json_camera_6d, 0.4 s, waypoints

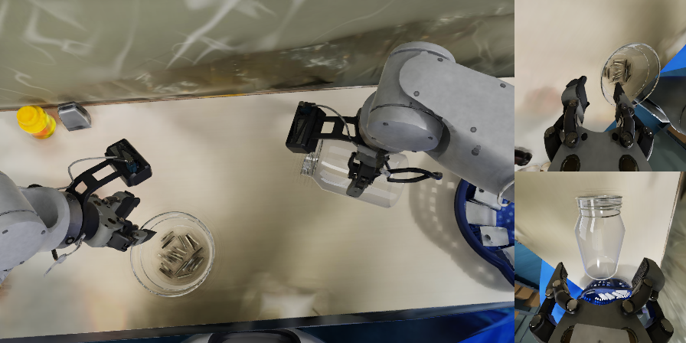R 168 -22 716, -1 24 97, 30 -92 23, 121. L -193 85 719, 42 13 90, 68 61 -40, 45. Camera 797, 0 -25 -97
{"right": {"position": [0.168, -0.022, 0.716], "rotation": [-0.954, -0.293, 0.066, 0.300, -0.925, 0.233], "gripper": 0.121}, "left": {"position": [-0.193, 0.085, 0.719], "rotation": [0.602, -0.780, -0.172, 0.680, 0.613, -0.403], "gripper": 0.045}}

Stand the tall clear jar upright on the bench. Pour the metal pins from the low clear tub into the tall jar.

{"right": {"position": [0.169, -0.009, 0.755], "rotation": [-0.957, -0.280, 0.074, 0.289, -0.927, 0.239], "gripper": 0.121}, "left": {"position": [-0.181, 0.091, 0.742], "rotation": [0.599, -0.782, -0.169, 0.677, 0.608, -0.414], "gripper": 0.045}}
